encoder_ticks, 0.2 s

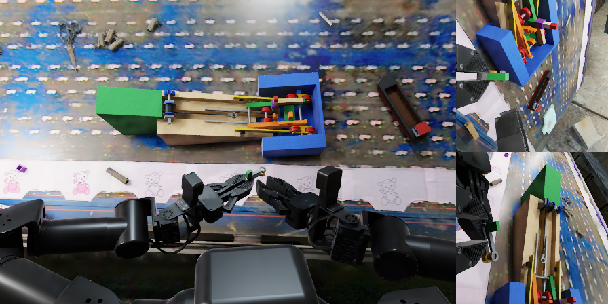R joints -58 -82 98 -158 -97 -5 -36, 282 -40 241, 52 63 -58, 33 -78 -54, 29. L joints -67 69 -118 -140 68 -10 25, 299 1 182, 49 -76 -43, -69 -64 34, 9. Camera 153 -7 1102, 24 7 -97, 1 -100 -7
1389,1116,3158,248,943,1992,1637,29,1290,2833,702,456,2827,1929,2328,9

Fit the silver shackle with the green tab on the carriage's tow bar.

1329,1134,3098,248,671,1971,1604,30,1235,2845,704,429,2739,2041,2349,0
